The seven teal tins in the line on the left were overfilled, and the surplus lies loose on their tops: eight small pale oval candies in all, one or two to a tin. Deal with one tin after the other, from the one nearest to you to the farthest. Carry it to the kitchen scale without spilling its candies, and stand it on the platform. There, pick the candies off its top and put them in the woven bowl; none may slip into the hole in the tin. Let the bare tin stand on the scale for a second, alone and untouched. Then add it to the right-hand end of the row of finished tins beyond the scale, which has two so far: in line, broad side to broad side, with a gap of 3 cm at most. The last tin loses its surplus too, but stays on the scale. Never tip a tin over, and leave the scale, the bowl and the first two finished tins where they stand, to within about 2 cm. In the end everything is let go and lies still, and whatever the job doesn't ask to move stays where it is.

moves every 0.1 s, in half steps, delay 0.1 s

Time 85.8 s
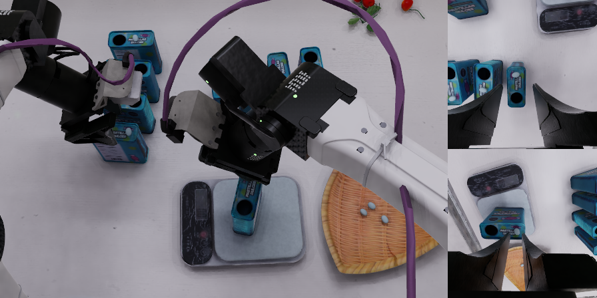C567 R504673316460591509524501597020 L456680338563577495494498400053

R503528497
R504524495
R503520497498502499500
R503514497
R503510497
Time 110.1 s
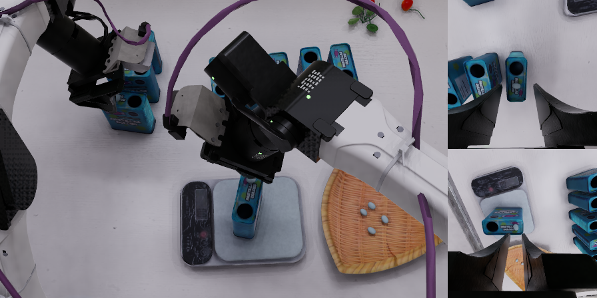C567 R505668315458590511525499597020 L455684354553584488487495401055

R499534493494498493500 L519470502507504485500
R499534493494498493500 L517470501506504487500
R500534491494498493500 L513472501504502491500
R500532491494498493500 L508476501505502494500
R501524494496498494500 L504482502
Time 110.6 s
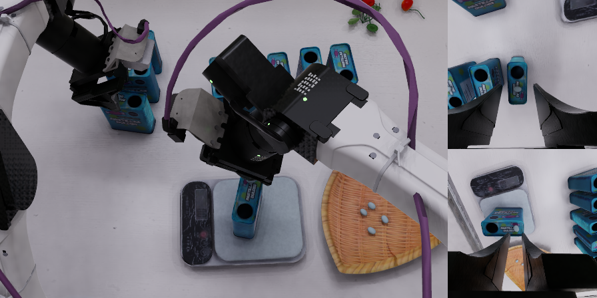C567 R505671315460591510524501597020 L457681354558581488485497401055

R501510498 L500490500
L498492499
R502496501 L497494501
R500496500 L499492502
L499494502
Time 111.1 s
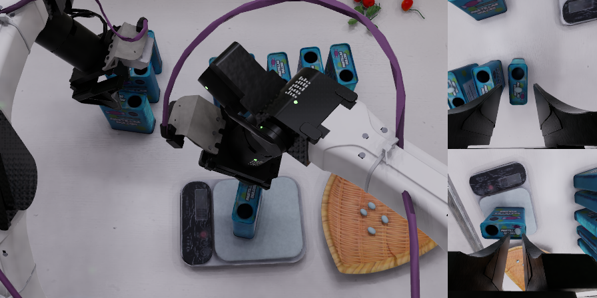C567 R505673314461592509524501597020 L458681354559580488484497401055

L499496502
R500496500
R500496500
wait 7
R499502502
R498506504501500503500
R498512504
R498518504
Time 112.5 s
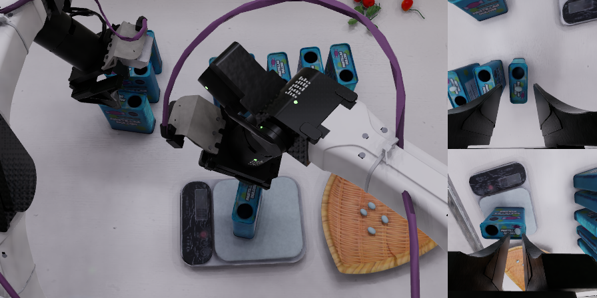C567 R504673315461592509524501597020 L458680354559580489484498401055

R499522502
R500518500
R500516500
R500512500499500502500
R500506500
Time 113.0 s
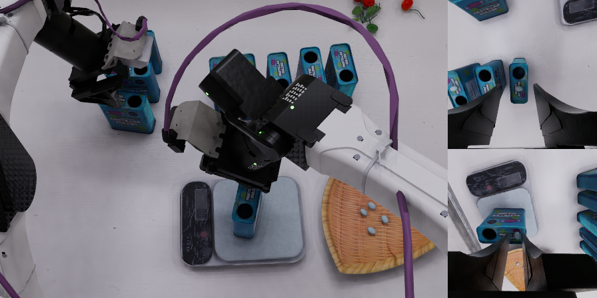C567 R505677314462592508524501597020 L458680354559580489484499401055

hold
hold
hold
R500502500501500503485
R500502500501500503485
R500500500499500502491
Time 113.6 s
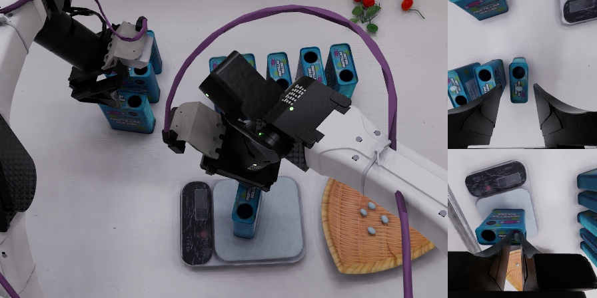C567 R505677314461592508524501597008 L457680354559580489484499401055

hold
R500484500
R500470500
R505450498500502500500
R507428499
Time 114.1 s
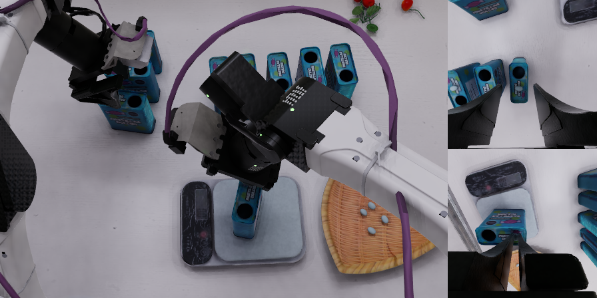C567 R505676314461592508524501597008 L457680354559580489484499401055

R538436504503518503500
R569450507504534506500
R625480503504552506500
R661494508507566510500
R673512514510572511500
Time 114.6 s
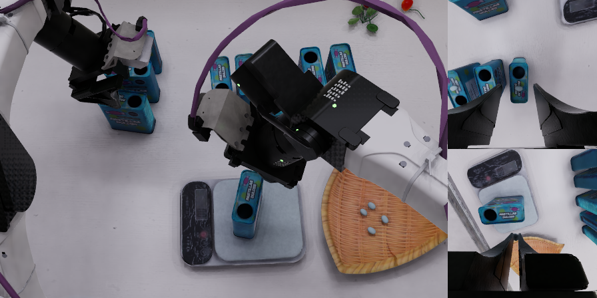C567 R520670312461591515541502591008 L457680354559580489484499401055

R670524521515574511500
R654556527515570511500
R643582528516564509500
R617600528513552506500
R597602528513542506500
